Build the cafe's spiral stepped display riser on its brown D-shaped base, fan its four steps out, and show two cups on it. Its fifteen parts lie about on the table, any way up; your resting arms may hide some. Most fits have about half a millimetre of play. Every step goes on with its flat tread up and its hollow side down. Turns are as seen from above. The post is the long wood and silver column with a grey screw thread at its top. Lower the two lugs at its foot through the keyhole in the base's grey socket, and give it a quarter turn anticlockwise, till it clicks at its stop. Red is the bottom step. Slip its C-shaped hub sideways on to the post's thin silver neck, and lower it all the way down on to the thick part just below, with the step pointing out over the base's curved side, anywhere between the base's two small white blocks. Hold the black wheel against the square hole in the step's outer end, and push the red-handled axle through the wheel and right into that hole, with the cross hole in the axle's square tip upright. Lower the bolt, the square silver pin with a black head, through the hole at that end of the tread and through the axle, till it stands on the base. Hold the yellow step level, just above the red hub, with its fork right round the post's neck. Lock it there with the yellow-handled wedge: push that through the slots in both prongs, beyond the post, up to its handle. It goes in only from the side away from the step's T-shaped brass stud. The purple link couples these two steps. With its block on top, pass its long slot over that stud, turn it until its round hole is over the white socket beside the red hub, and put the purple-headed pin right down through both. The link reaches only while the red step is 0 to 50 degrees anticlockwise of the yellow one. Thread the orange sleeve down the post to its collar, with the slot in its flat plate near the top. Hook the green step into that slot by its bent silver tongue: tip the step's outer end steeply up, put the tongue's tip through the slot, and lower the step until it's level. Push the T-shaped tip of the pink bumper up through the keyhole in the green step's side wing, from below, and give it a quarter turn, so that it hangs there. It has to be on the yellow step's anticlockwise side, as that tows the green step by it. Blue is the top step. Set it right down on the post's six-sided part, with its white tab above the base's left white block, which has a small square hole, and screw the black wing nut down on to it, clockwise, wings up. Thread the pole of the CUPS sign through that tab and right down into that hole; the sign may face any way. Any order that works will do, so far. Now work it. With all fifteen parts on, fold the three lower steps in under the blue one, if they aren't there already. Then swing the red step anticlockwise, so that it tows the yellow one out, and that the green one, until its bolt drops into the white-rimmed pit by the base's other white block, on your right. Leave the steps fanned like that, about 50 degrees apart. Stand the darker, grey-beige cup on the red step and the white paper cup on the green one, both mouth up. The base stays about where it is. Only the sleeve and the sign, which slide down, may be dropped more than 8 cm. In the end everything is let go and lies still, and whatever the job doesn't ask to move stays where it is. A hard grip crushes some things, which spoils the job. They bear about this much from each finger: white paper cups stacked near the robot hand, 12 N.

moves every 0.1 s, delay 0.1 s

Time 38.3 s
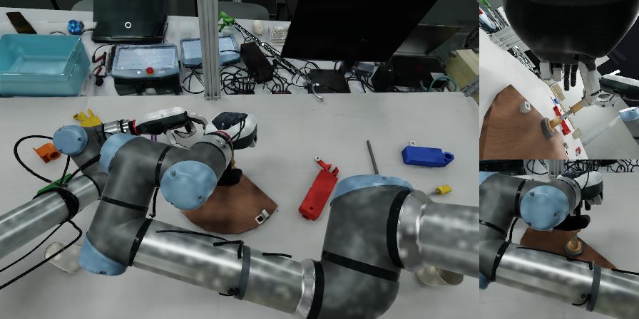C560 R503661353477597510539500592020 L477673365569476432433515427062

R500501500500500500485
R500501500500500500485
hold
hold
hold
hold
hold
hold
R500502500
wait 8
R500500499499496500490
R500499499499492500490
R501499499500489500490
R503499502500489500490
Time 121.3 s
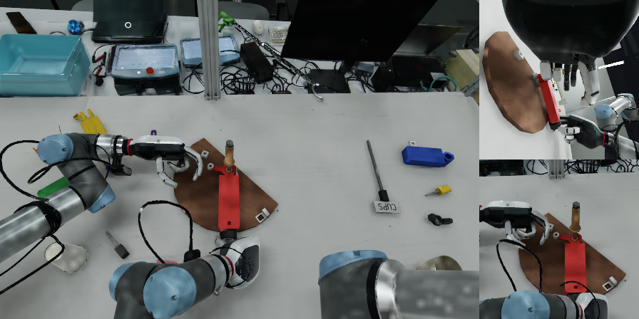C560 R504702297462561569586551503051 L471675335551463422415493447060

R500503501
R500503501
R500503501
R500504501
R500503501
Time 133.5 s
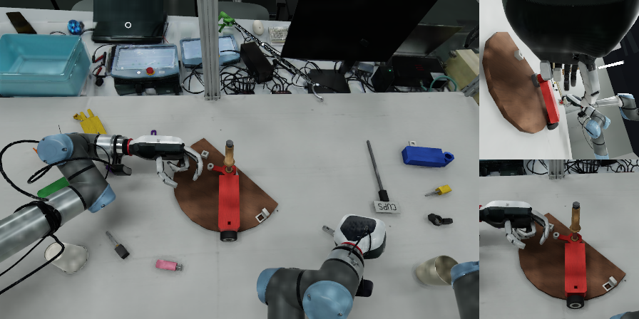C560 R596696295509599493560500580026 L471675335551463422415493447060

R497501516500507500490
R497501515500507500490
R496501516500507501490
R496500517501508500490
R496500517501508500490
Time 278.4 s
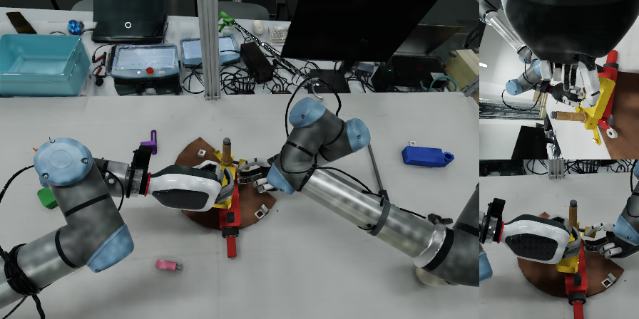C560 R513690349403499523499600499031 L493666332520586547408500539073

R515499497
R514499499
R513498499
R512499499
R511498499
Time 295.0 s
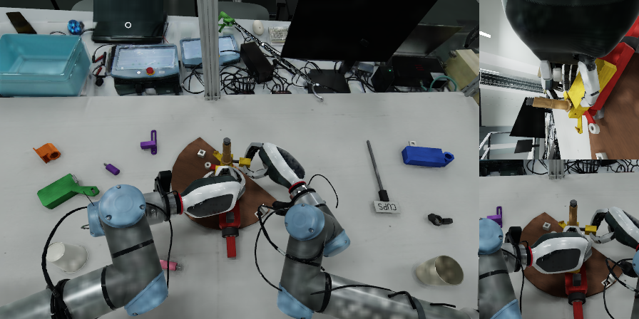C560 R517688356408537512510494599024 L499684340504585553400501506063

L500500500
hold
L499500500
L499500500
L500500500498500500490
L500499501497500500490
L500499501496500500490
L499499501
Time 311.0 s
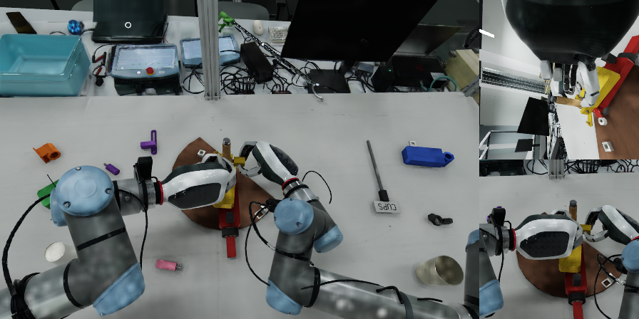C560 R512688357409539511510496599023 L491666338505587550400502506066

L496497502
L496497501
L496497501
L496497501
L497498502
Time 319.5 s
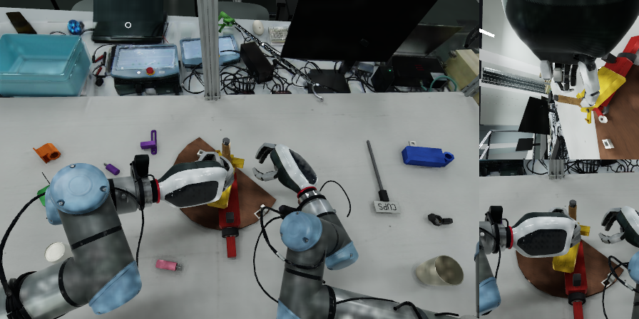C560 R525682352411539522522496597033 L490665338504587550400502506066

L490485506496494499496
L480470513491488498500
L473456518488484497491
L474456518488485496492
L474456518489485496489
L474456518489484496493
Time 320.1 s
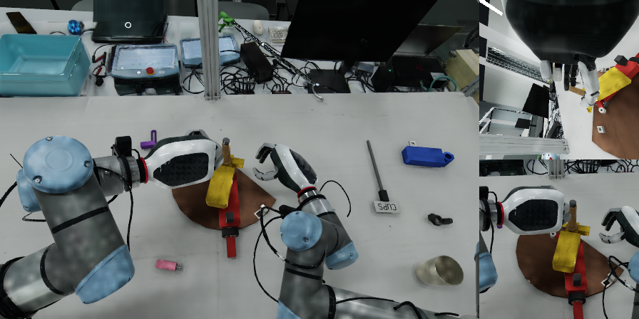C560 R525682352411539522522496597033 L480651344499593537401504487059

L475456518489484497490
L474456518488484496493
L474457519488485496493
L474457518488485496500
L474457518489485497500
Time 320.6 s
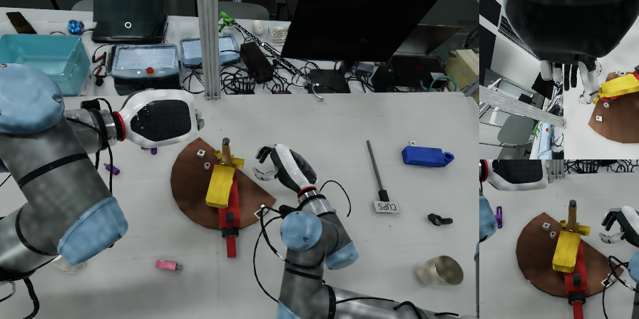C560 R525682352411539522522496597033 L468632353497598519408505462042

L474457518489484497500
L473457519489484497500
L474458518488484496500
L483472512492490497500
L494487505496496499500
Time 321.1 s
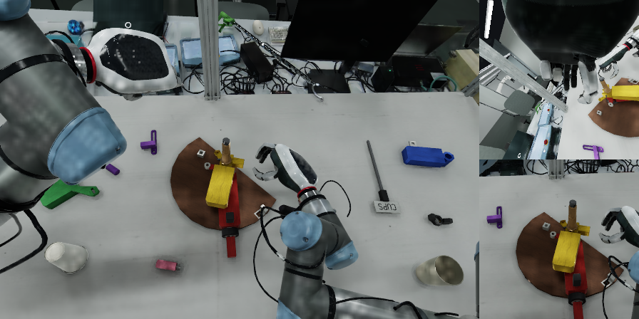C560 R525682352411539522522496597033 L456614361500600501420500440041

hold
hold
L500503502500498499500
L498514507498494498500
L495531514494488495500
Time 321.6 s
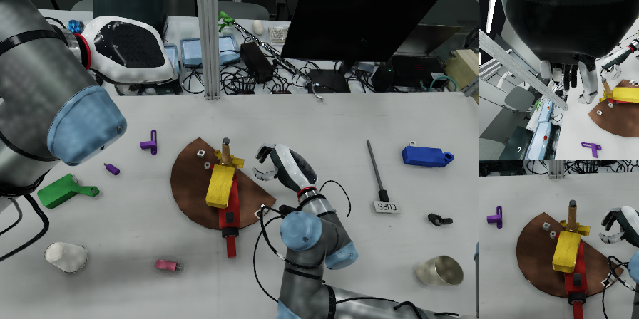C560 R525682352411539522522496597033 L455613362501600499422500438041

L492550519491482493500
L489564523489476490500
L485575525489472489500
L480584526490469487500
L475591524491468487500
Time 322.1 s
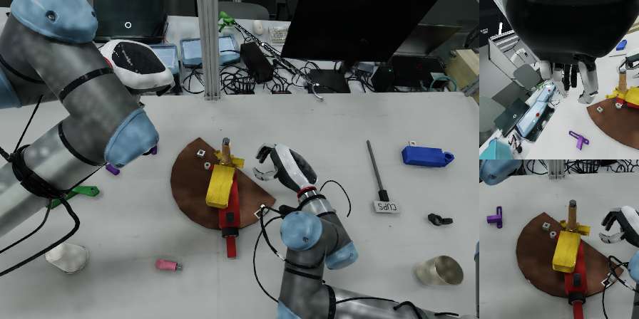C560 R525682352411539522522496597033 L449637372516598488447498415041

L471594521493467487500
L468592518495468488500
L465587514498469488500
L463580510500472489500
L464570506502476490500
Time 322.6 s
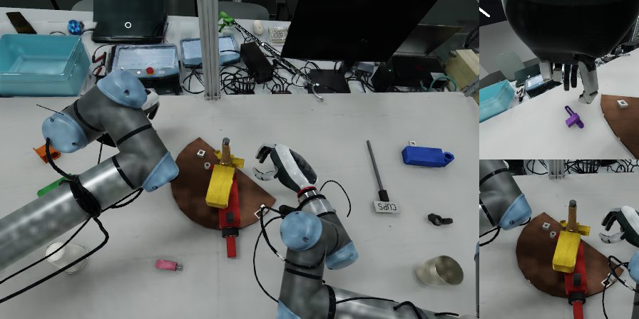C560 R525682352411539522522496597033 L435677381540591495494497400041

L469557503503481493500
L476543500503486494500
L485527499501492497500
L493513498500497498500
L499505498
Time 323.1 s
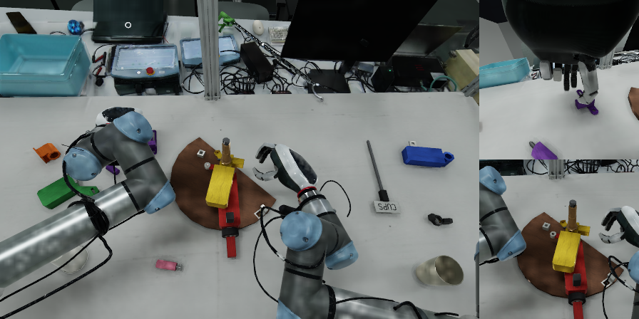C560 R525682352411539522522496597033 L422697383549587509518500402041

L503501499
L502501499
L502501499
L502501499
L502501499
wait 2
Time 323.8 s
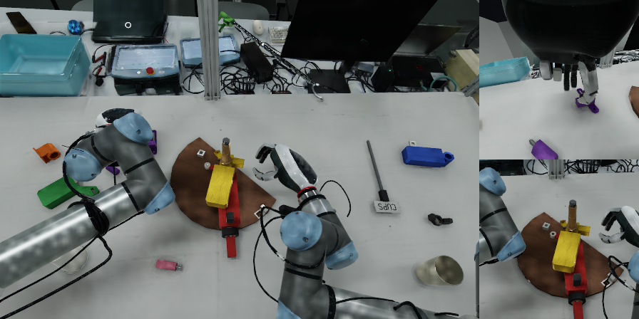C560 R525682352411539522522496597033 L423698383549587509518500402041

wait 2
L501501500
hold
L501502500
L501503500
L501503501
L501503501
L501502501
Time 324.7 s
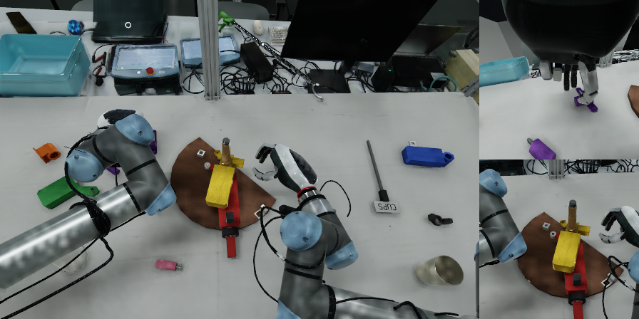C560 R525682352411539522522496597033 L423699383549587509518500402041

L501503500
L501503500
L500503500
L500502500
L501502500
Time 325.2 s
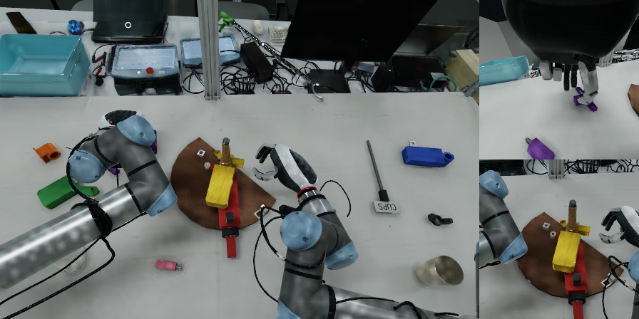C560 R525682352411539522522496597033 L424700383549587509518500402041

L501502500
L501503501
L501503501
L501503501
L501502500
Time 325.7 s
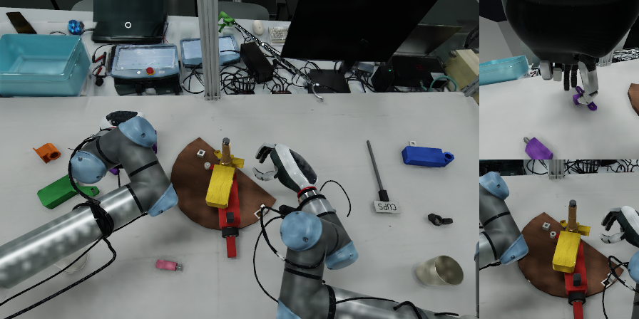C560 R525682352411539522522496597033 L424701383549587509518500402041

L501503500
L501503500
L501503500
L501502500
L501502500
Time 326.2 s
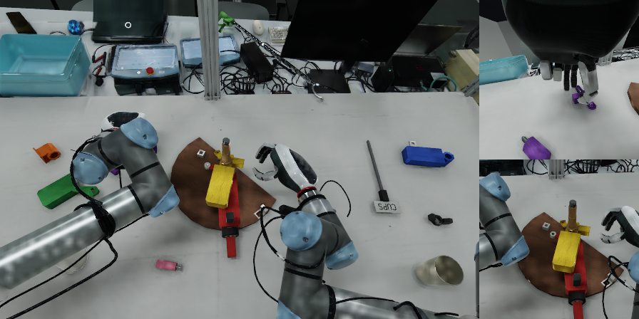C560 R525682352411539522522496597033 L425702383549587509518500402041

L500502501
L500503501
L501503500
L501503500
L501502500
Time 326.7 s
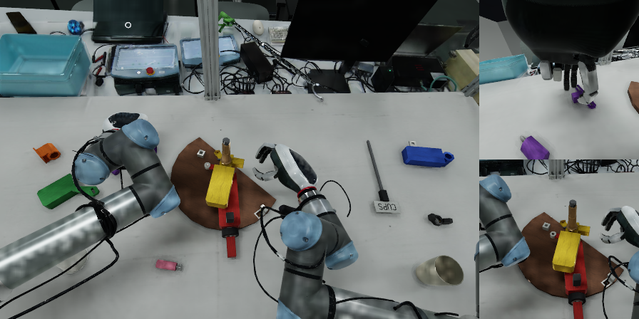C560 R525682352411539522522496597034 L425703383549587509518500402041

L501503501
L501503500
L501503500
L501502500
L500503500
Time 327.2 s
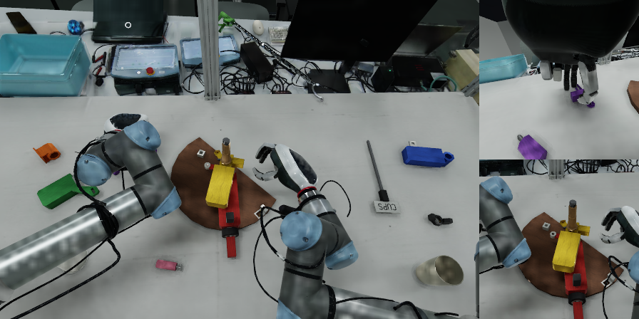C560 R525682352411539522522496597034 L426704383549587509518500402041

L501502501
L500502500
L501502500501500500500
L501503500
L500504500
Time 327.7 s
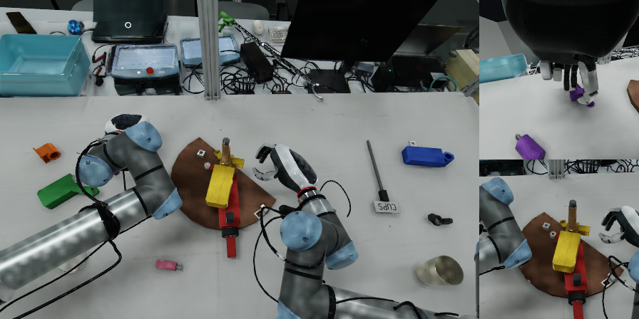C560 R525682352411539522522496597034 L427705383549587509518500402041

L499504500
L500503500
L500503500
L501502501
L501502501
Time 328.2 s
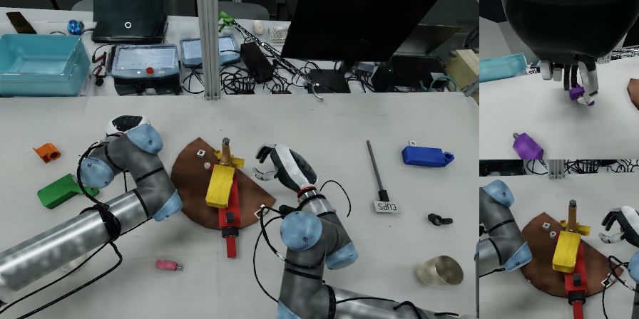C560 R525682352411539522522496597034 L427707383549587509518501402041

L501502501500500500488
L501503500500500500488
L501503500500500500495
L501502500
L501502500
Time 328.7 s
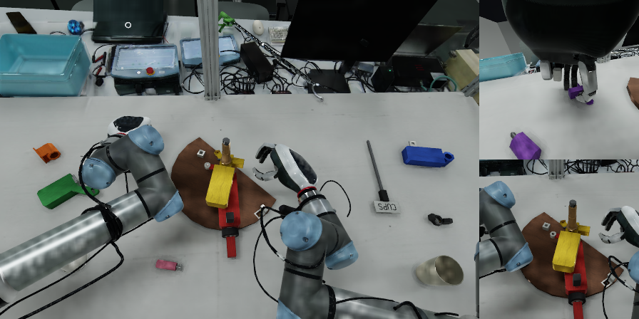C560 R525682352411539522522496597034 L427708383549586509518500402028

L501502500
hold
hold
hold
hold
L500500500500500500475
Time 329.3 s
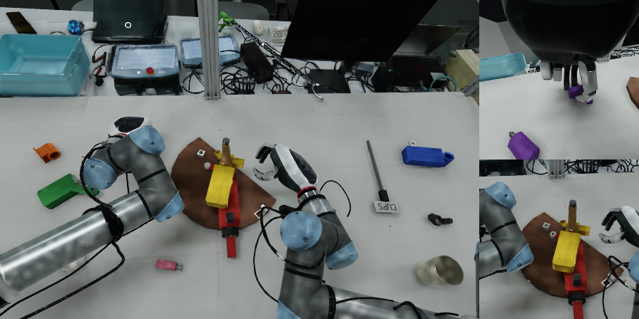C560 R525682352411539522522496597034 L428708383549586509518501402028

L500500500500500500475
L500500500500500500488
L500500500500500500488
L500500500500500500488
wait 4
L500485500
L500471500
L508462499500506500490
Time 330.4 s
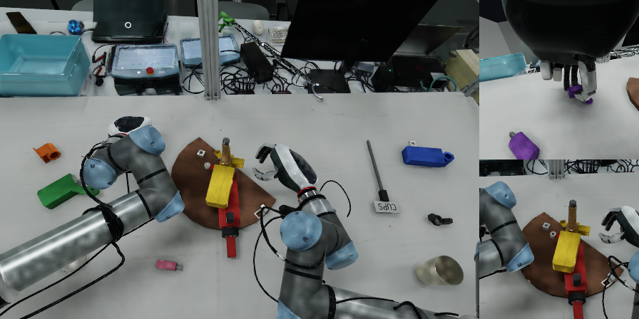C560 R525682352411539522522496597034 L428706383549586509518500402017

L512466499500512500490
L516477497500515500490
L513486498500513501490
L512493498500512501490
L510494499500511501490
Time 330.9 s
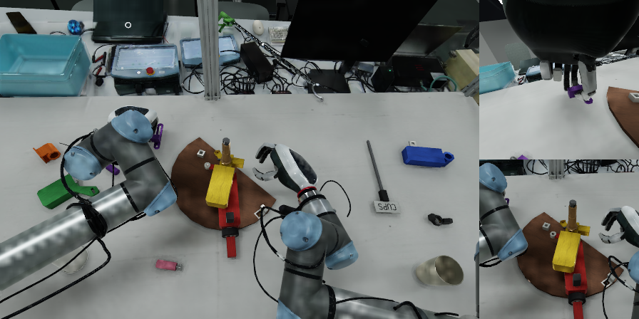C560 R525682352411539522522496597034 L435695381550587500501500400017

L510494499500511500490
L510494499500510500490
L512493498500511500490
L511493499500510500490
L511493499500511500490
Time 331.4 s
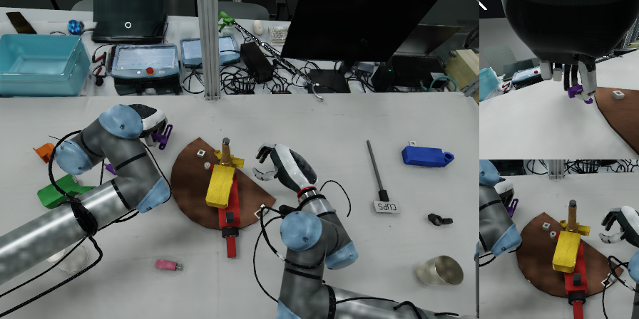C560 R525682352411539522522496597034 L441692380549587491483500401017

L511493499501511500490
L512493498501512500490
L510493499500510501490
L510493499500510501490
L511493499500511501490
